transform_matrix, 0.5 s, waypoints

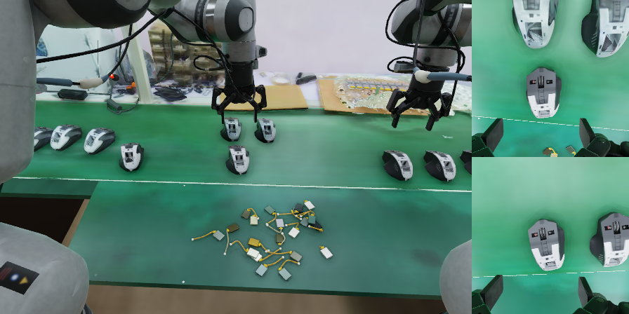R 555 -435 134, -26 3 -97, -10 -100 -1, 89. L 568 44 130, -26 -2 -96, 11 -99 -1, 89. Camera -128 25 647, 73 3 -68, 4 -100 0
right matrix: 0.961 -0.098 -0.259 0.555 -0.092 -0.995 0.033 -0.435 -0.261 -0.008 -0.965 0.134; gripper: 0.089
left matrix: 0.959 0.111 -0.262 0.568 0.109 -0.994 -0.024 0.044 -0.263 -0.005 -0.965 0.130; gripper: 0.089

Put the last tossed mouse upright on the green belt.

right matrix: 0.960 -0.094 -0.262 0.551 -0.091 -0.996 0.023 -0.438 -0.263 0.002 -0.965 0.132
left matrix: 0.959 0.112 -0.262 0.568 0.109 -0.994 -0.024 0.044 -0.263 -0.005 -0.965 0.130
